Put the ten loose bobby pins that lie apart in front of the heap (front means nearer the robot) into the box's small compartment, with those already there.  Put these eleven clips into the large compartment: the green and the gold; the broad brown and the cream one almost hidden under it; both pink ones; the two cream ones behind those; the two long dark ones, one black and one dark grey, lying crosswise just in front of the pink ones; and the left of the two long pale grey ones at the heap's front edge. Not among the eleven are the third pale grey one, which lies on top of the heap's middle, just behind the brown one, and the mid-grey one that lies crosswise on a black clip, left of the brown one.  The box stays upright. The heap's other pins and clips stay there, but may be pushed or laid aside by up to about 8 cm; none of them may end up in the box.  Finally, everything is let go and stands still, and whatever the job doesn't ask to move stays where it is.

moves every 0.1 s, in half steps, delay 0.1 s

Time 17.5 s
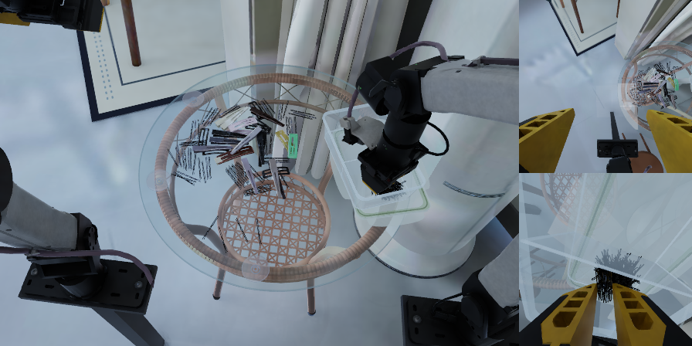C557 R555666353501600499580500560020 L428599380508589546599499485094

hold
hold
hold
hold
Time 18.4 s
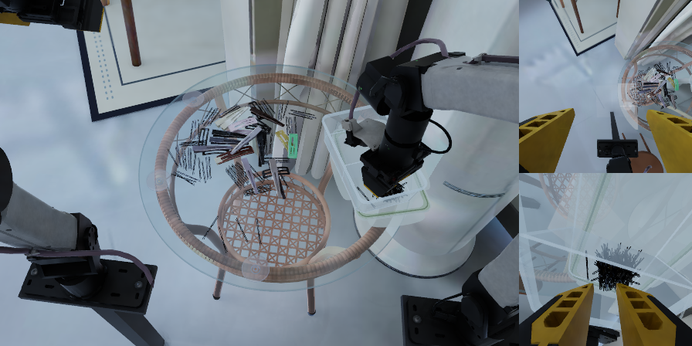C557 R556663351504600493580501560027 L428599380508589546599499485094

R438404510515512507500
R414438498515514507500
R410468482509516506500
R412482475505520504524
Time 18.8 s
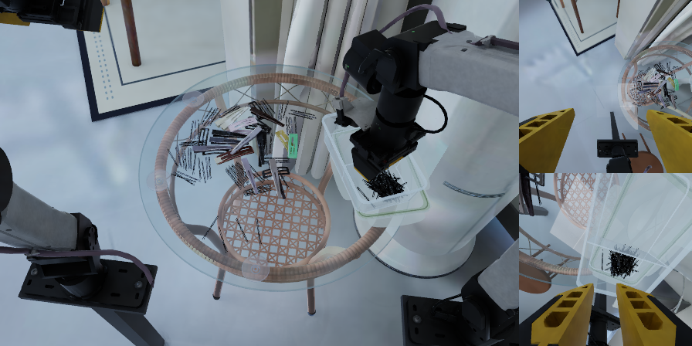C557 R548652351503600497581500558027 L428599380508589546599499485094

R411490476505522504524
R410496474504522502512
R411496473502522503500
R408494476504522505500
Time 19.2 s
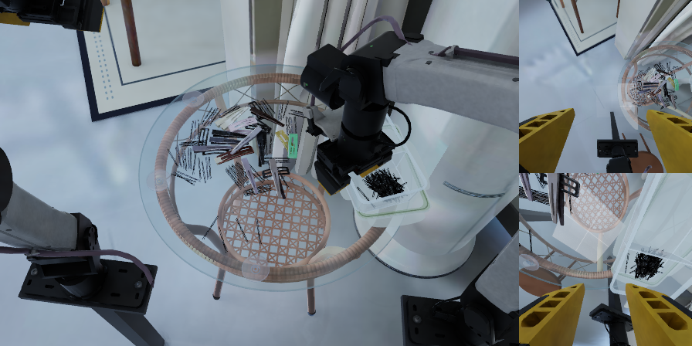C557 R535652345504600497585499553051 L428599380508589546599499485094

R409494477504522505500
R406494477504522505500
R403496476504522505500
R404496474505522506500
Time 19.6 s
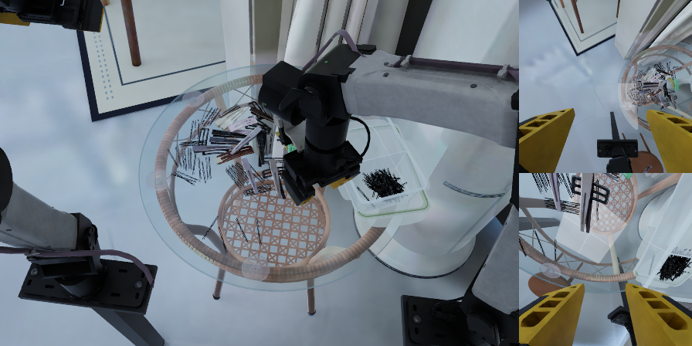C557 R522654341504600497588497547051 L428599380508589546599499485094

R404498471504522505500
R404500471504522505500
R407502471504520505500
R418518473504520505500
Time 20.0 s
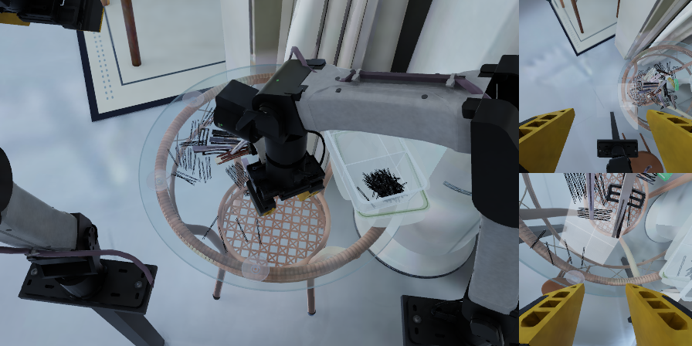C557 R508656336504600498592497540051 L428599380508589546599499485094

R424534474504520505500
R432540478502520503500
R451542484501516504500
R467536492502512506500
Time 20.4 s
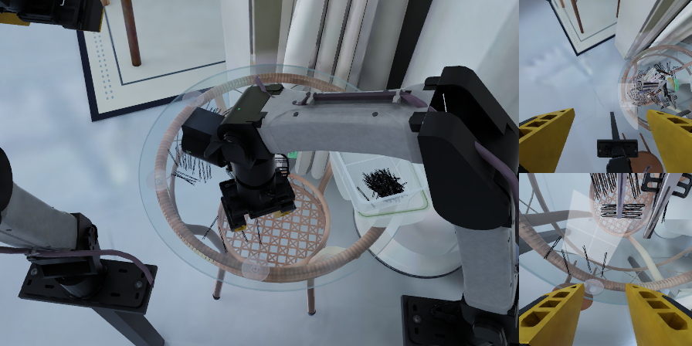C557 R498663332504600499595496532051 L428599380508589546599499485094

R481532494501508504500
R493534488
R498534487
R498528487
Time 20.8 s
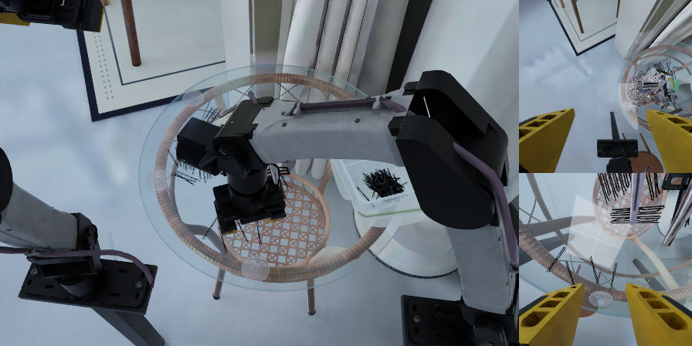C557 R495669333502600500596499528051 L428599380508589546599499485094

R496522488
R496522488
R496522488
R498522487
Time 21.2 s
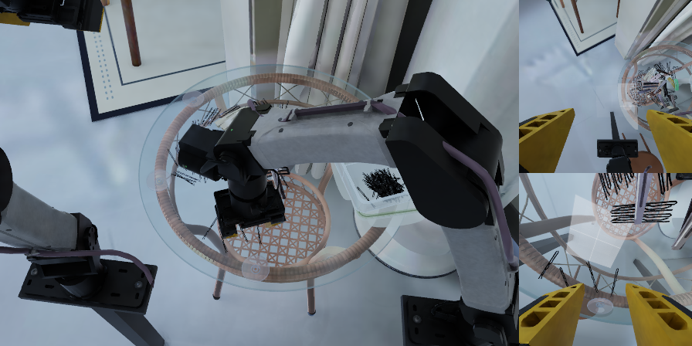C557 R496672333502600500596499528051 L428599380508589546599499485094

R496518488
R496512488
R496508488
R495506486
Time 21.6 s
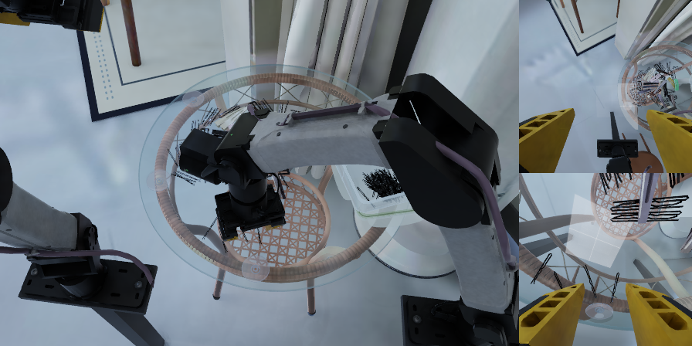C557 R496674333502600500596498528051 L428599380508589546599499485094

R496506488
R496504488
R496504488
R496506488
R495504486
R496506488
R496504488
R496504488
R496506488
R496506488
R496504488
R496504488
R496506488
R496506488
R496504488
R496506488
R496506488
R496506488
R496504488500502500495
R496506488499502498495
R496506488499500498494
R498504487499500498494
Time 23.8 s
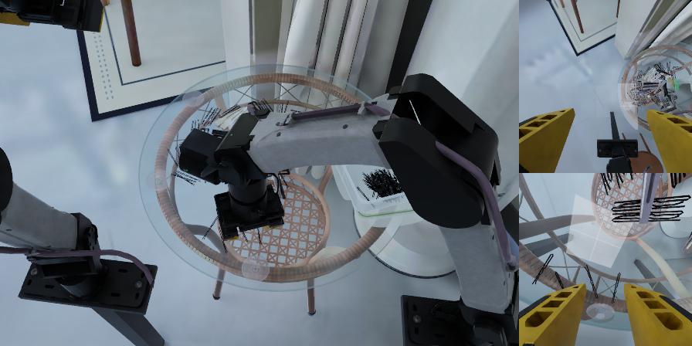C557 R495674333501600500596499528046 L428599380508589546599499485094

R499504488499500498494
R499504488499500498494
R499504488499500498494
R499504488499500498494
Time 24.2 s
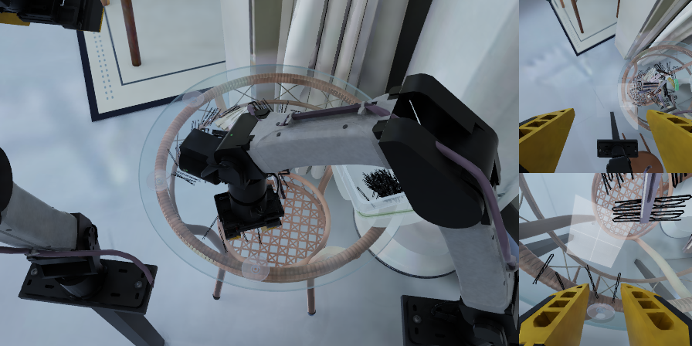C557 R495674333501600499596499528037 L428599380508589546599499485094

R499504488500500497494
R500504490500500497494
R501504492500500497494
R502504493499500498494
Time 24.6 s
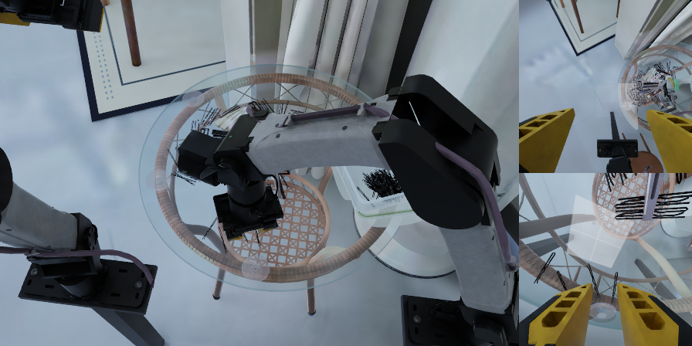C557 R495674332501600500596499527028 L428599380508589546599499485094

R502504493500500497494
R504504495500500497494
R504504495500500497494
R505504496499500496494
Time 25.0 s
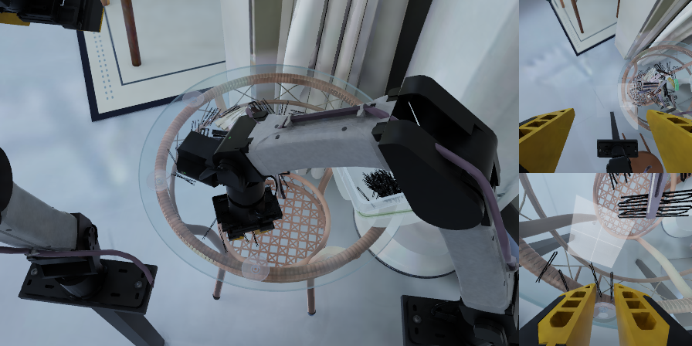C557 R494674332500600500596500527020 L428599380508589546599499485094

R505504496499498496494
R503504498500498497494
R502504499500498497495
R503504498500498497495
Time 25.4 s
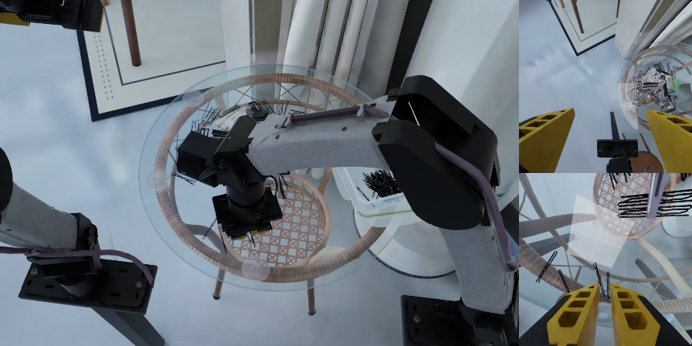C557 R494674332501600499596500527011 L428599380508589546599499485094

R503504498500498497495
R503504498500498497495
R503504498
R505504496
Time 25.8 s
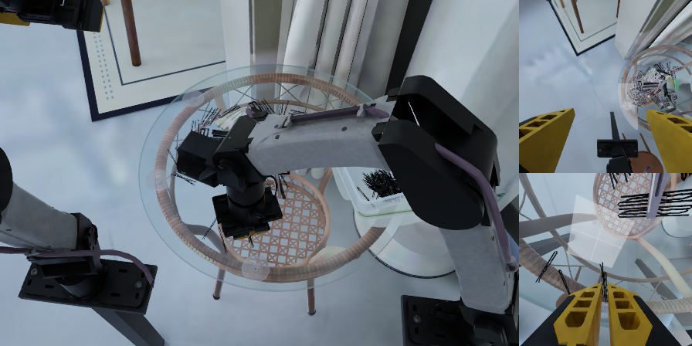C557 R494674332501600499596500527005 L428599380508589546599499485094

R503504498
R503504498500500497507
R502484499
R499466498
R496446505
R486426515506500508500
R493428520505500511500
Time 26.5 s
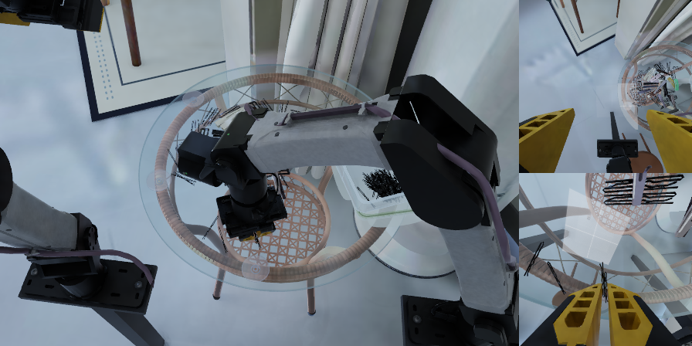C557 R498672331507600497596494527005 L428599380508589546599499485094

R498428524507498512500
R491436521509498516500
R485444523509498516500
R484454522508498514500
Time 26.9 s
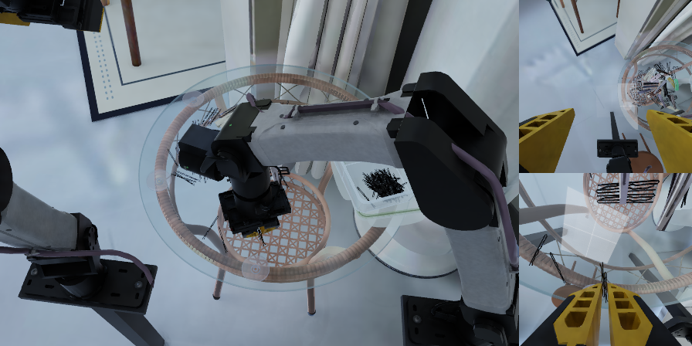C557 R499668330508600496596494528005 L428599380508589546599499485094

R485458521507498512500
R485458521507500512500
R485458521507500512500
R485458521507500512500
R484458522508500514500
R484458522508500514500
R485458521507500512500
R485458521507500512500
R484458522508500514500
R484458522508500514500
R485458521507500512500
R485458521507500512500
R483458520508500514500
R483458520508500514500
R484458519507500512500
R485458521507500512500
R483458520508500514500
R483458520508500514500
R484458519507500512500
R485458521507500512500
R483458520508500514500
R483458520508500514500
R497432527508500514500
R512404533507500512500
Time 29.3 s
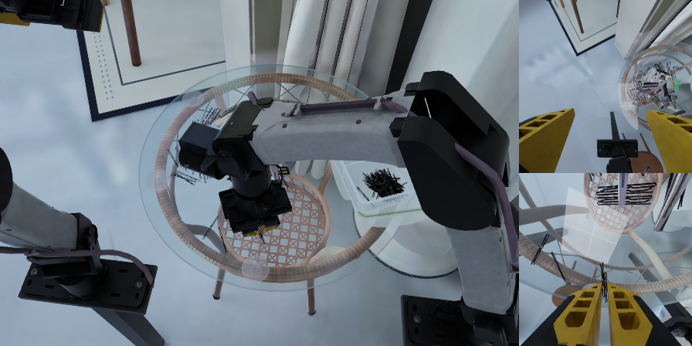C557 R500667330508600496596494528005 L428599380508589546599499485094

R527394544509500516500
R535398551511498519500
R550410548509496516500
R540436535507496510500
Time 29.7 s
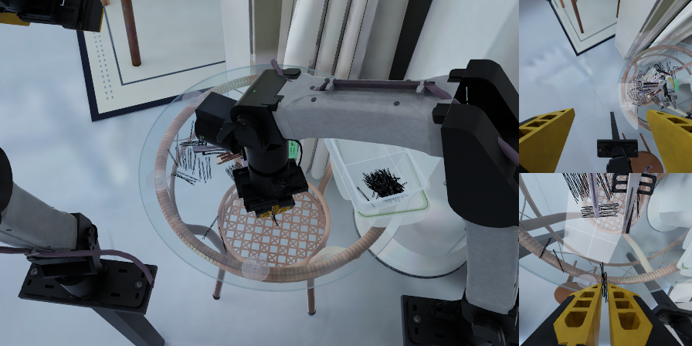C557 R506656335505600497597496526005 L428599380508589546599499485094

R551458529506494508500
R564472527505494506500
R582472534505496506500
R557468530506494508500
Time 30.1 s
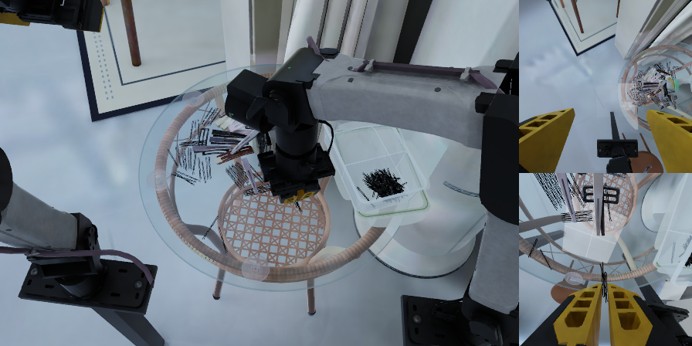C557 R516653339506600496597495526005 L428599380508589546599499485094

R554472530507494510500
R563476528506492508500
R579476534506494508500
R554474527507494510500
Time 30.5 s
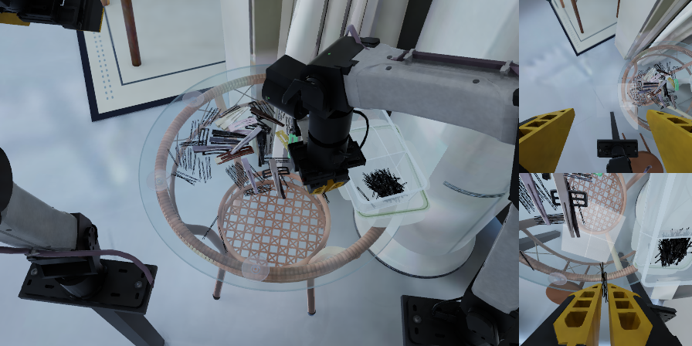C557 R527652343506600495597496525005 L428599380508589546599499485094

R553476528509492509500
R561480530508492507500
R578480535508494507500
R556478529508492507500
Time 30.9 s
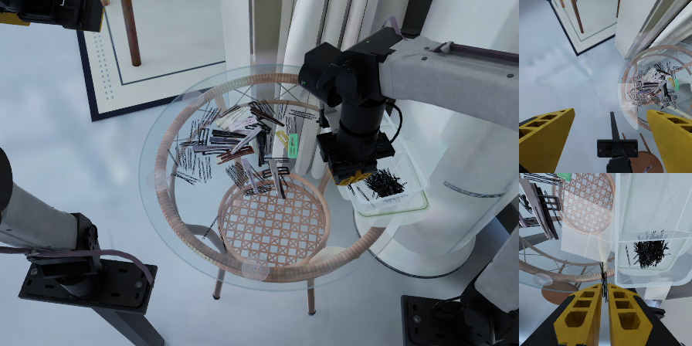C557 R538651346505600495597497525005 L428599380508589546599499485094

R554486527508490507500
R562498527508490507500
R574502530508494507500
R551494522509492506500
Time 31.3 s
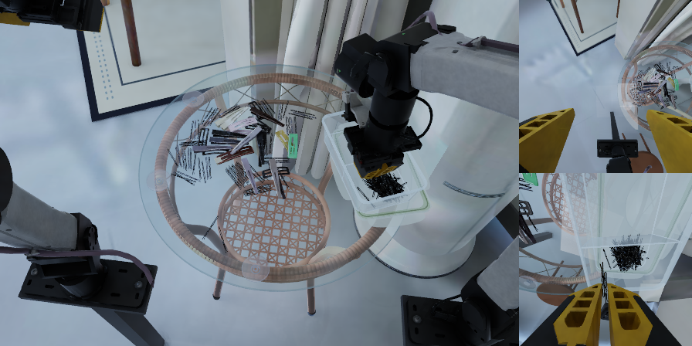C557 R549653350504600495597498524005 L428599380508589546599499485094

R526508516509490506500
R511522512509490506500
R510528507505494504500
R510524507505496504500
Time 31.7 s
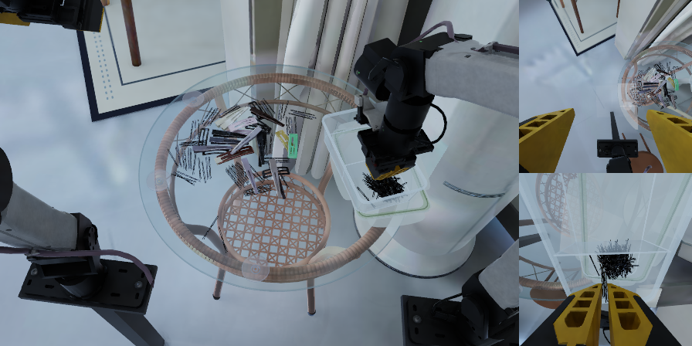C557 R553657352502600496596499527005 L428599380508589546599499485094

R509520509
R508518507
R506514505
R504514505
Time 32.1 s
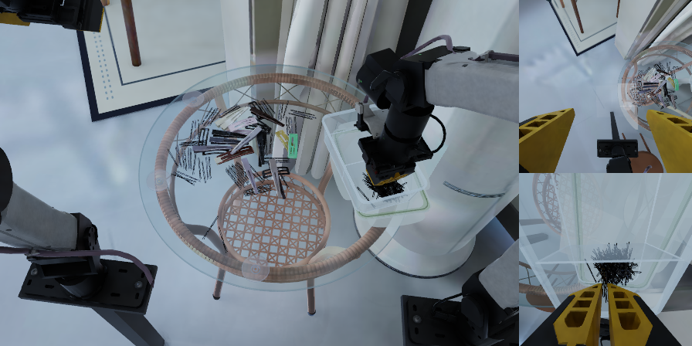C557 R554662352502600498596499528005 L428599380508589546599499485094

R504514505
R503514508
R503512508
R503508508
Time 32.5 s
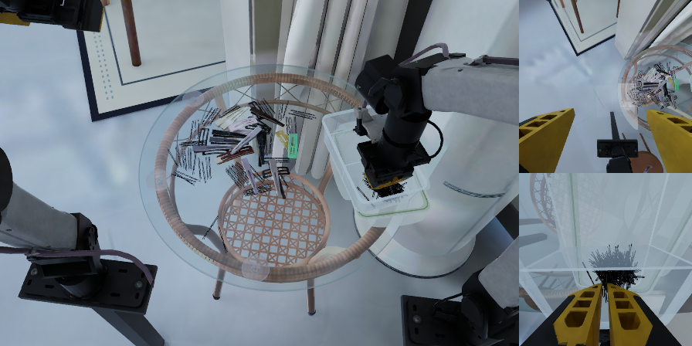C557 R554665352502600498596499528005 L428599380508589546599499485094

R504502505
R503498508
R503496508
R503496508
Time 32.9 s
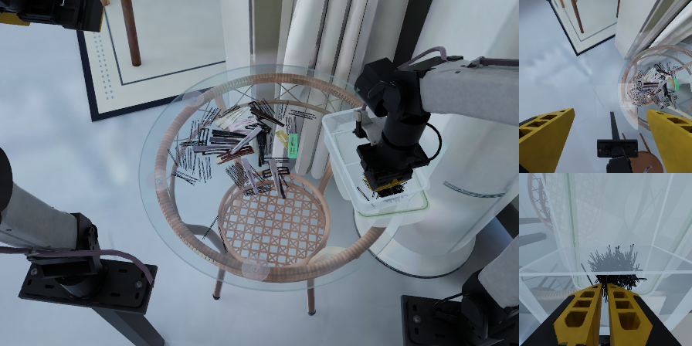C557 R555666352502600497596499528005 L428599380508589546599499485094

R503496508
R503496508
R501496509
R503496508
R502496506
R500496507
R500496507
R500496507
R500496507
R500496507
R501496504
R500496503
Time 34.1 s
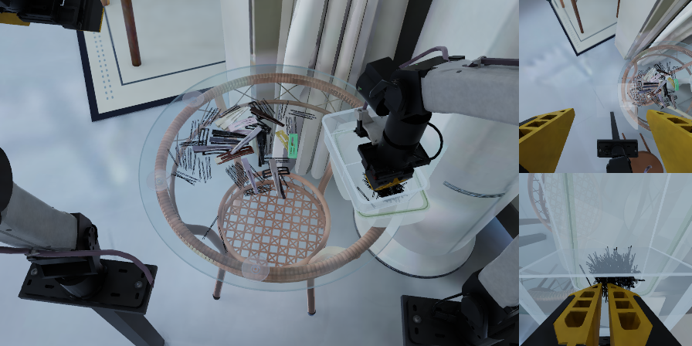C557 R555666352502600498596499528005 L428599380508589546599499485094

R500496503
R497496502
R497496502
R497496502
R497496502
R497496502
R497496502
R497496502
R498496501501500502514
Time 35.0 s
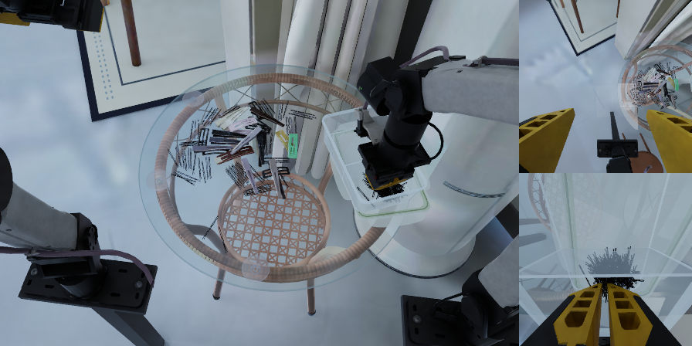C557 R555666353502600498596499528005 L428599380508589546599499485094

R498496501501500502509
R498496501
R500496503
R500496503
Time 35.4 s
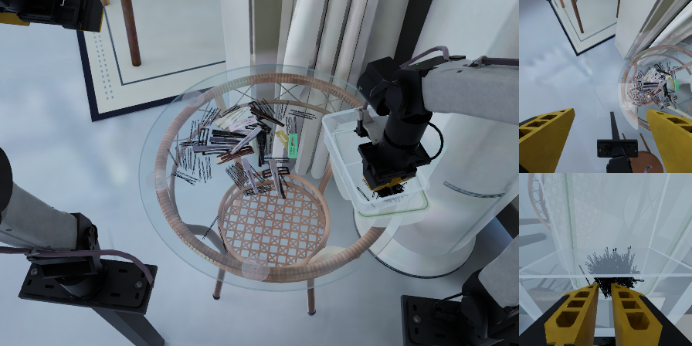C557 R555666353502600498596499528014 L428599380508589546599499485094

R500496503
R500496503
R500468503
R498440504
R480406507
R460388509508500504500
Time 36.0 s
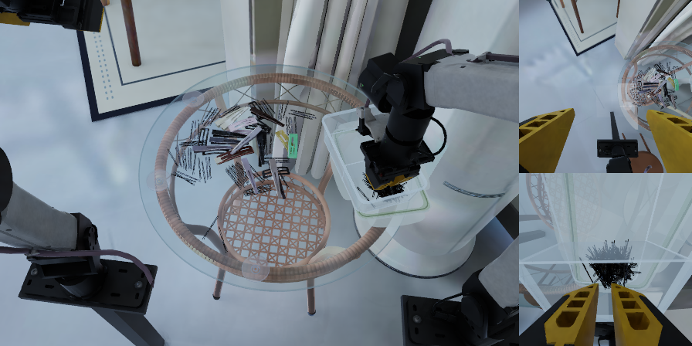C557 R556661351503600495596499528014 L428599380508589546599499485094

R437420499510500503500
R418458486507500502500
R416486473
R414496471500506500508
